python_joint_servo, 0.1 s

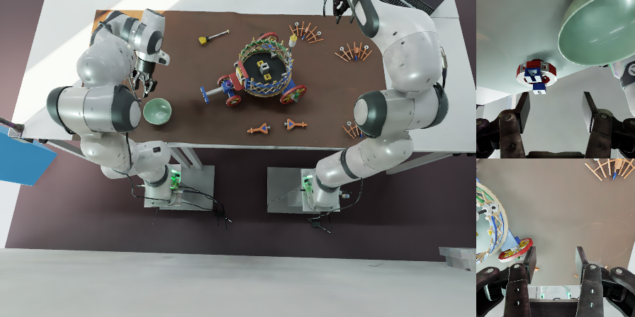R joints 14 -2 -10 -90 -3 88 4, 541 -372 374, -2 -5 -100, 2 -100 5, 47. L joints 14 -7 -22 -131 18 91 31, 341 472 144, -53 39 -76, -63 -77 4, 59. Camera -219 11 1142, 25 1 -97, 3 -100 0
right.servo_j([0.244, -0.031, -0.171, -1.574, -0.059, 1.531, 0.075])
right.gripper.move(0.047)
left.servo_j([0.240, -0.114, -0.387, -2.290, 0.309, 1.580, 0.536])
left.gripper.move(0.059)

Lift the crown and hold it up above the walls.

right.servo_j([0.243, -0.018, -0.172, -1.553, -0.058, 1.521, 0.076])
right.gripper.move(0.046)
left.servo_j([0.239, 0.090, -0.393, -2.190, 0.433, 1.491, 0.443])
left.gripper.move(0.060)
